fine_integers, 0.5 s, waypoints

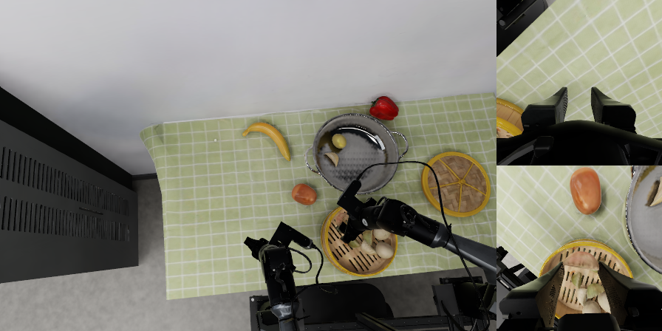R 241 63 113, 5 18 -98, 71 -70 -9, 53. L 175 299 131, 9 1 -100, 59 80 6, 29. Camera 179 356 1058, 26 -3 -97, -9 -100 0
24114,6255,11341,-27588,-11474,-1697,5323,17506,29889,13089,9636,29062,517,2938

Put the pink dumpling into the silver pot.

24286,5949,11870,-27574,-11399,-1579,4204,17516,29898,13098,9634,29046,537,3006
